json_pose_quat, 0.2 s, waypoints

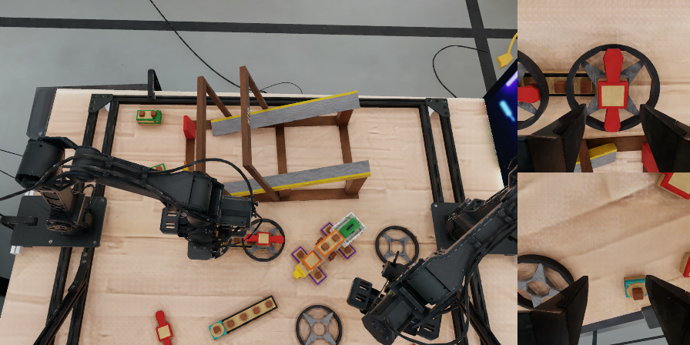R -213 -240 79, -18 8 -98, -39 -92 -1, 47. L -30 138 87, 0 0 -100, 2 100 0, 45. Camera -289 24 1029, 40 0 -92, 2 -100 1
{"right": {"position": [-0.213, -0.240, 0.079], "rotation": [0.024, -0.975, 0.198, 0.096], "gripper": 0.047}, "left": {"position": [-0.030, 0.138, 0.087], "rotation": [0.000, 0.011, 1.000, 0.002], "gripper": 0.045}}

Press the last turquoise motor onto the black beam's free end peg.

{"right": {"position": [-0.235, -0.245, 0.070], "rotation": [0.024, -0.976, 0.190, 0.102], "gripper": 0.046}, "left": {"position": [-0.030, 0.138, 0.088], "rotation": [0.000, 0.016, 1.000, 0.003], "gripper": 0.046}}
